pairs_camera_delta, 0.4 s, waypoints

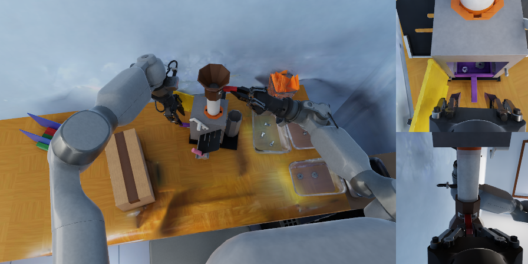R 110 -129 826, -92 -28 -27, -14 89 -43, 15. L -62 -50 1050, 33 46 82, -16 89 -43, 47. Camera 990, 0 -44 -90

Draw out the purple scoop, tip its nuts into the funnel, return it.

R: position x=-1 y=+0 z=-1 grip=+15 | L: position x=+14 y=+22 z=+29 rotation rx=-0.3 ry=+0.1 rz=-0.4 grip=-15
